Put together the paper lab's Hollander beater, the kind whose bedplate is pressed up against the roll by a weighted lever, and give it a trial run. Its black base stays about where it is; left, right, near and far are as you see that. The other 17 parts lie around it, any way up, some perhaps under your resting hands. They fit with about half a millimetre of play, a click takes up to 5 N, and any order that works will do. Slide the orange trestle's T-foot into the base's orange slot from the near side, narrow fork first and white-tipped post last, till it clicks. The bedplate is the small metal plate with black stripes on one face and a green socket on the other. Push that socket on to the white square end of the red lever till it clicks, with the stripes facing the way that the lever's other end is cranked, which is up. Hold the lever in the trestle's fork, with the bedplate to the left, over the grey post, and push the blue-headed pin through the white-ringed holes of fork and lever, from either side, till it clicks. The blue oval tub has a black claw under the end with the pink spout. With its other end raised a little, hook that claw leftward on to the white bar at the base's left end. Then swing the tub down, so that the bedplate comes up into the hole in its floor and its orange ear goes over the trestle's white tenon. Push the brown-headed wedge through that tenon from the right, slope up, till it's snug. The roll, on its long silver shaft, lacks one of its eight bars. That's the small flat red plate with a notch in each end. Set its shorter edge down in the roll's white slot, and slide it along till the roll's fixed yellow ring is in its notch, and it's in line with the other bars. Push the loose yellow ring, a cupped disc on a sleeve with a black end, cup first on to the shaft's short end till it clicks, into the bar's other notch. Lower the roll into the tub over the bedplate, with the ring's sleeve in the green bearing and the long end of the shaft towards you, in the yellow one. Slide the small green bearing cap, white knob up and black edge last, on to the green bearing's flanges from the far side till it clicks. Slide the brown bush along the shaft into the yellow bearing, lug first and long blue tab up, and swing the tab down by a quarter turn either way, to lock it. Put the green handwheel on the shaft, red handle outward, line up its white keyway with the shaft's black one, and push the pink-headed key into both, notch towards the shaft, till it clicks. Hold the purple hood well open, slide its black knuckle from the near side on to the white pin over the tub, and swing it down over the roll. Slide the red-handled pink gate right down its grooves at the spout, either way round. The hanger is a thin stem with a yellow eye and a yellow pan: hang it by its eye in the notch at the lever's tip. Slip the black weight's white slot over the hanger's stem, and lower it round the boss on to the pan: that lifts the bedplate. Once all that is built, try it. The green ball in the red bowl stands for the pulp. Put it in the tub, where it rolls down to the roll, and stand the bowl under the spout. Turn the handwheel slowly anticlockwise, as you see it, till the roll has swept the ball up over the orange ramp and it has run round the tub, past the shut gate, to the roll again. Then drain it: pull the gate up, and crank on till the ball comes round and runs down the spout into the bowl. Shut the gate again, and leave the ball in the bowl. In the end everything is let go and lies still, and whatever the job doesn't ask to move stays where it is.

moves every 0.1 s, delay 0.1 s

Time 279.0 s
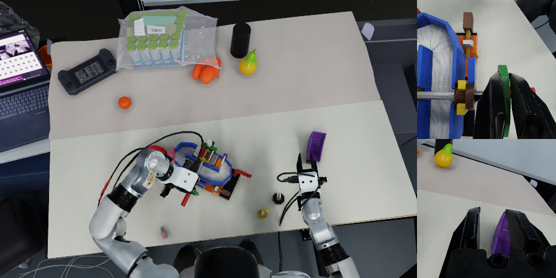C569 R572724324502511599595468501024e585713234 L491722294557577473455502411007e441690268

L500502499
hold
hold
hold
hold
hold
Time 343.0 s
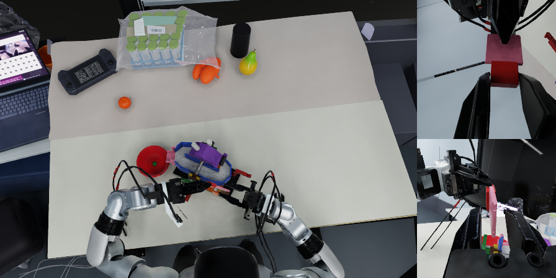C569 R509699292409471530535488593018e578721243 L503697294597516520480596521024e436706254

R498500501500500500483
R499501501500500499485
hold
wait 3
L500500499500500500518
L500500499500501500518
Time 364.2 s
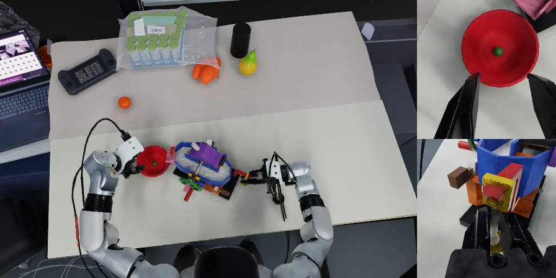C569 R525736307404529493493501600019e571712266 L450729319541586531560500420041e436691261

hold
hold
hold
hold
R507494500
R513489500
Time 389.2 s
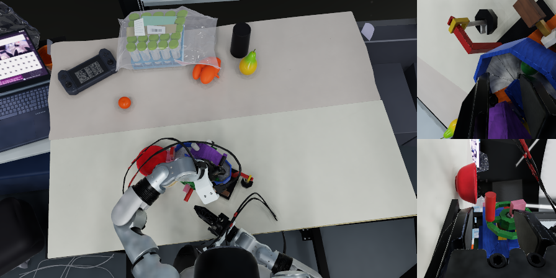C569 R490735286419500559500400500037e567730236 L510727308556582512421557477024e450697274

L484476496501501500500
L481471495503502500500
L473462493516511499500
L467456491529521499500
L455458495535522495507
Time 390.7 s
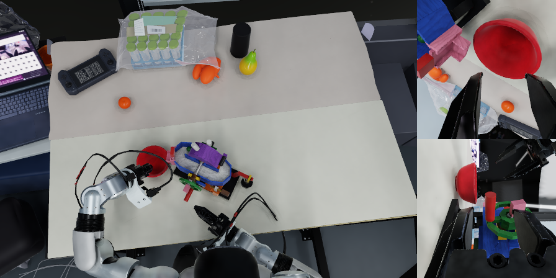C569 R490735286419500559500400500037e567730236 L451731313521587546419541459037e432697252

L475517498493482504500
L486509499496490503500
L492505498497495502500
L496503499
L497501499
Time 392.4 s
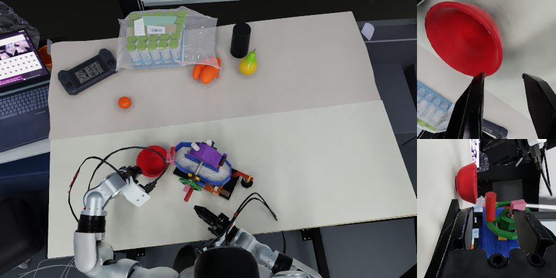C569 R490735286419500559500400500037e567730236 L445738313511590543425535444026e433700251

L501514505
L502512506
L503511506
L502509505
L502508504
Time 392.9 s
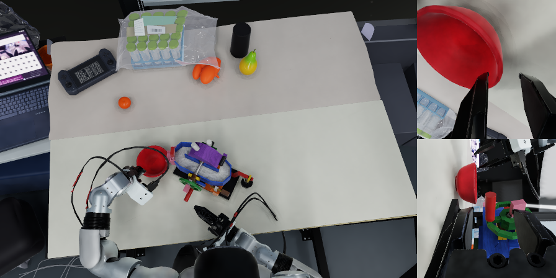C569 R490735286419500559500400500037e567730236 L446743314510590542425535443026e434702253

L503507505
L503507505
L503505504501500500492
L502504503501500500492
L503502502501500500478
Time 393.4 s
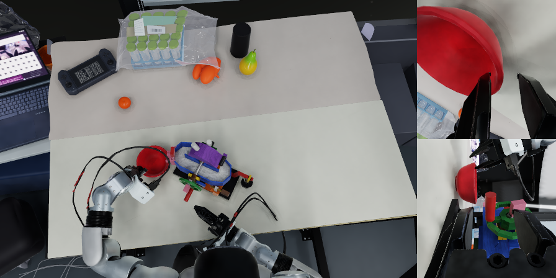C569 R490735286419500559500400500037e567730236 L446745316509590543425535443019e434703254

L503502501500501499481
L502502501500501500495
L502502500
L502502500
L502502500
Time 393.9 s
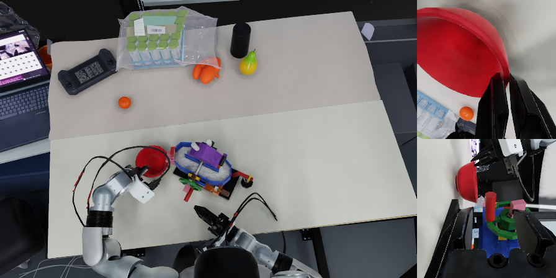C569 R490735286419500559500400500037e567730236 L446745316510590543425536444005e435703254

L502502499
L501502499
L501502499
L501502499
L501497499
L502493500
L507493501
L510494502
L509494503
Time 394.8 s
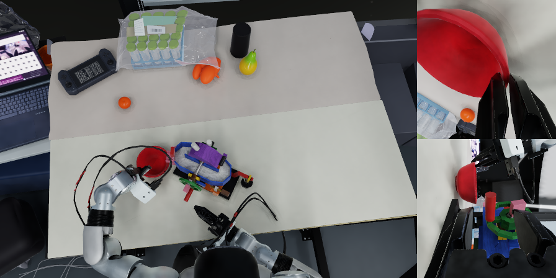C569 R490735286419500559500400500037e567730236 L448745316509590542425534444005e435704254

L509495504
L508495504
L508496504
L505499504
L504501503
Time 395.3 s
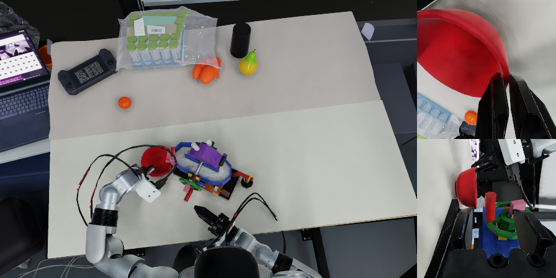C569 R490735286419500559500400500037e567730236 L451745317510590542425534444005e436705255

L502501503
hold
hold
hold
hold
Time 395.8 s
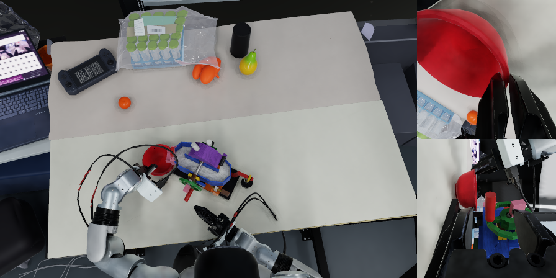C569 R490735286419500559500400500037e567730236 L452745317510590543425535444005e436705255

L499500500501499500516
L499500500501500500516
L500498501501500500511
L500496502
L500496502
L500497501
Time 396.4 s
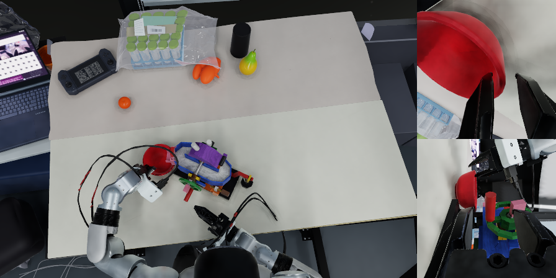C569 R490735286419500559500400500037e567730236 L452746317510590543425535444019e436705255

L499498501
L498491498
L496484495
L499474493502505503500
L502470492504510506500
L509464496510521514506
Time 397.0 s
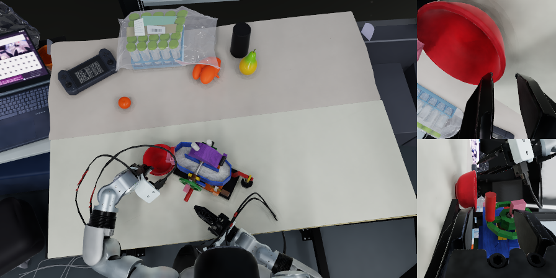C569 R490735286419500559500400500037e567730236 L451738315508589545421533449019e434701254

L514459501515529519506
L518457503516535524509
L519458503515536525506
L527462504507535525514
L533465504501534526512
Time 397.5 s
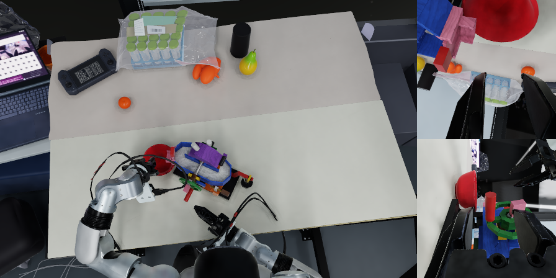C569 R490735286419500559500400500037e567730236 L460715319508578562400509501036e436691259

L535489504487517517508
L532515502476501509500
L520526501477491502500
L510523500483489500500
L502514500491492500500
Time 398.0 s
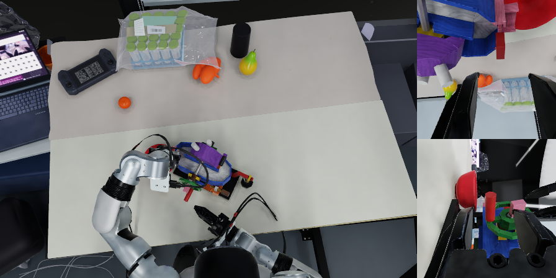C569 R490735286419500559500400500037e567730236 L473714321504590544401498512043e445682272

L502506500496496499500
hold
Le500496499
Le500495499
hold
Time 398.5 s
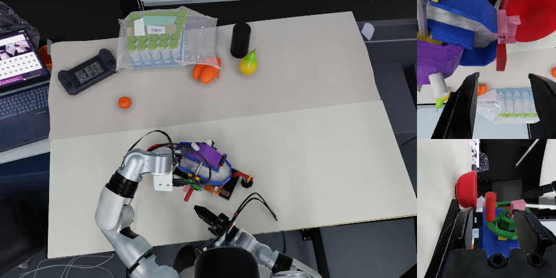C569 R490735286419500559500400500037e567730236 L474715321503591541400500508043e447682272

hold
hold
hold
hold
hold
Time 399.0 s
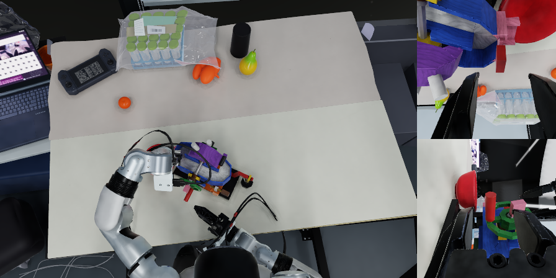C569 R490735286419500559500400500037e567730237 L474715321503591541400499508043e446682272

R495500504500500500493
R491500508500500500493
R488502510500500500491
R489503509499501500494
R493503505
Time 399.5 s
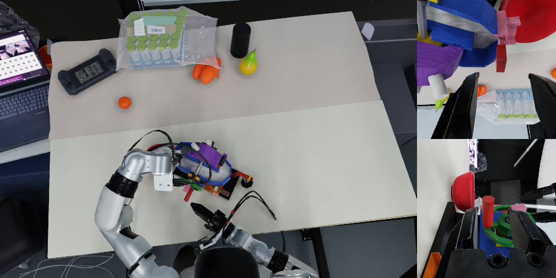C569 R486735289419498559501400499025e564731239 L474715321503591541400499508043e447681272

R494503505
R494502505
R493501505
R494502504
R493501505
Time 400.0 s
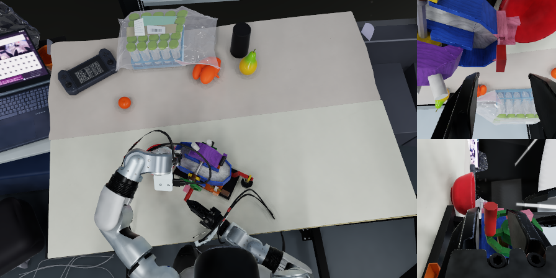C569 R484735291420499559501400499025e561732241 L474715321503591541400499508043e446681272

R495501504
R496501503
R497501502
R497501502500500500476
R498501501500500500476
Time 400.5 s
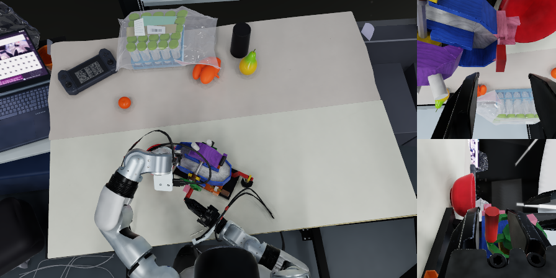C569 R482735292420499559501400499013e559733242 L474715321503591541400499508043e446681272

R499500501500500500489
R499500500500500500489
R499500500500500500489
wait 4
R502499499
R505498497
R507497496
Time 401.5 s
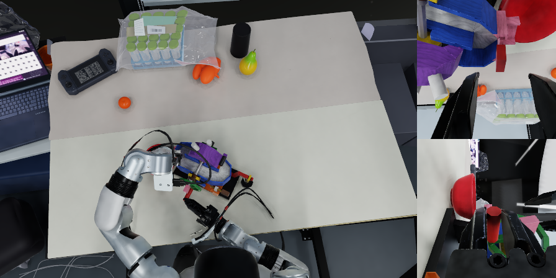C569 R483735292419499559500400499013e560732242 L474715321503591541400499508043e446681272

R508496496
R507495497
R507494497
R507494497
R507493497
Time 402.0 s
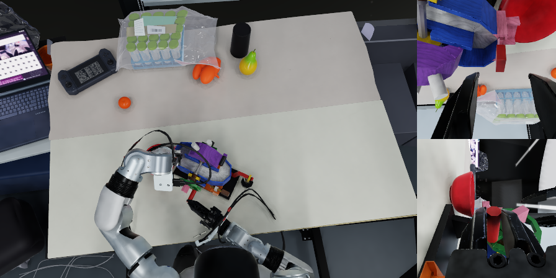C569 R485734290419500559500400499013e562732240 L474715321503591541400499508043e446681272

R506492497
R506491498
R505490498
R505490499
R504493499
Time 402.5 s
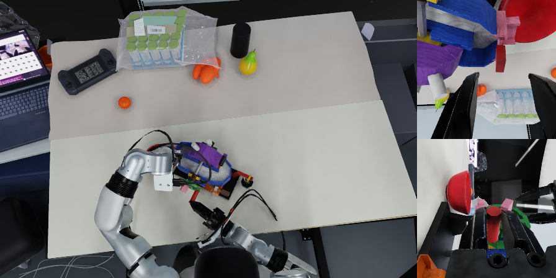C569 R487731289419500559500400499013e564731240 L474715321503591541400499508043e446681272

R503493500
R503492500
R503490500
R502488500
R502491500
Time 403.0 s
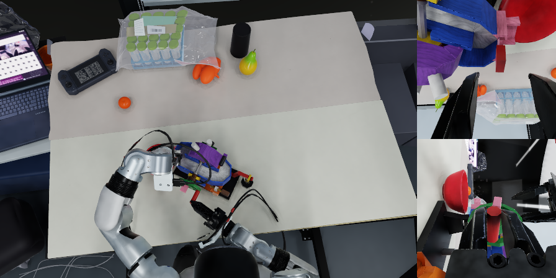C569 R488728289419500559500400499013e565731240 L474715321503591541400499508043e446681272

R501492501
R500491501
R499490502
R498488502
R497489502
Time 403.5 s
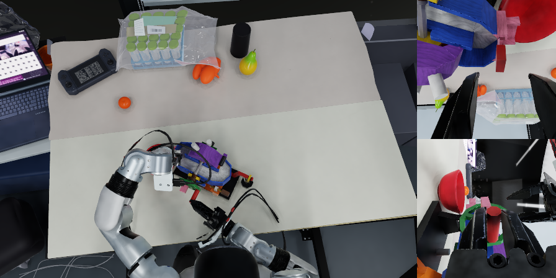C569 R487725289419500559500400500013e564731240 L474715321503591541400499508043e446681272

R497491503
R497492503
R496492503
R496493503
R495494503
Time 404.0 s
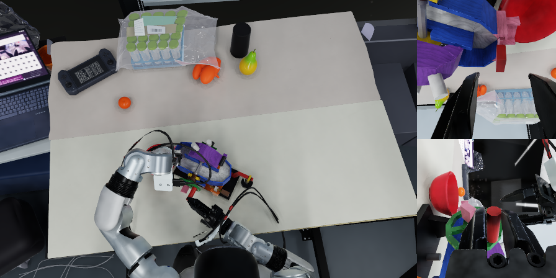C569 R485722290420499559501400500013e562732242 L474715321503591541400499508043e446681272

R495495504
R494496504
R494497505
R494498505
R494499504
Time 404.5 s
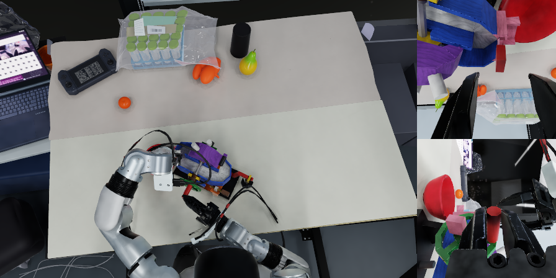C569 R482720292419499559501400500013e559732245 L474715321503591541400499508043e446681272

R494499504
R494501505
R493501505
R493502504
R494502504
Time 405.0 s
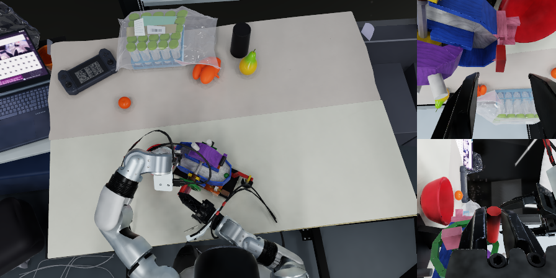C569 R479721294420500559501400500013e556732246 L474715321503591541400499508043e446681272

R496501503
R499500502
hold
hold
hold
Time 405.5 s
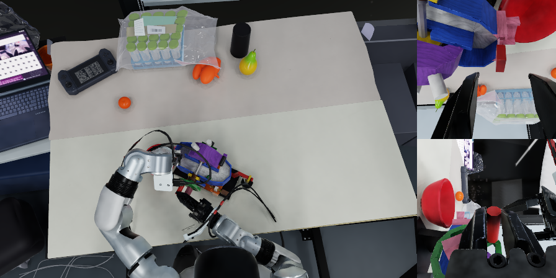C569 R478721294419500559500400500013e554733247 L474715321503591541400499508043e446681272

hold
hold
hold
hold
hold
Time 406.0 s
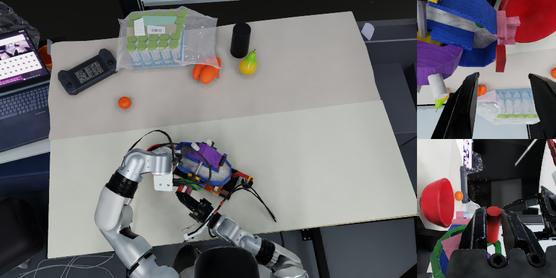C569 R478721294420499559501400500013e555733247 L474715321503591541400499508043e446681272

hold
hold
hold
hold
hold
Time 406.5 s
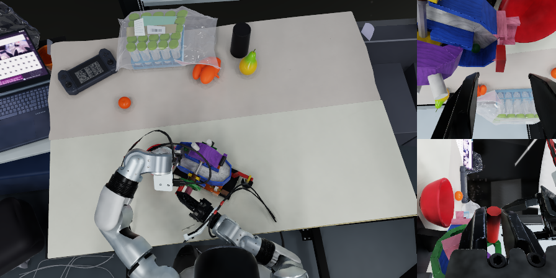C569 R478721294420499559501400500013e555733247 L474715321503591541400499508043e446681272

hold
hold
hold
hold
hold
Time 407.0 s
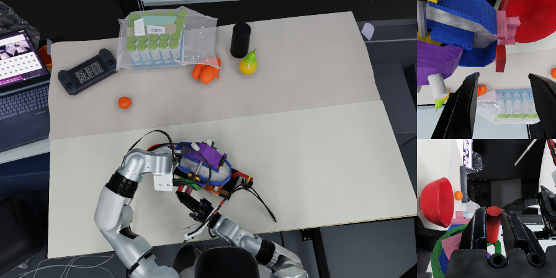C569 R478721294420499560501400500013e555733247 L474715321503591541400499508043e447681272

hold
hold
hold
L501506503500500501486
L501512506500500501486
L501511505500500501492
